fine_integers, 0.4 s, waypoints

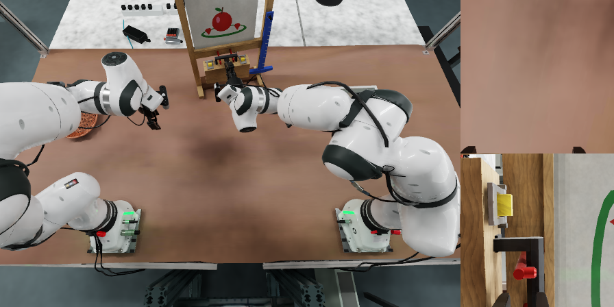R 651 40 232, 97 24 1, -2 1 100, 21. L 399 354 154, 0 0 -100, -97 -23 0, 71. Camera -58 18 928, 36 1 -93, 0 -100 -1
65140,3973,23197,10611,13833,13858,2128,39874,35379,15366,-24586,19508,18,7092

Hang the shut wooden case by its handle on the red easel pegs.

59993,2525,23642,10539,13624,14049,5970,39882,35353,15366,-24591,19511,13,7043
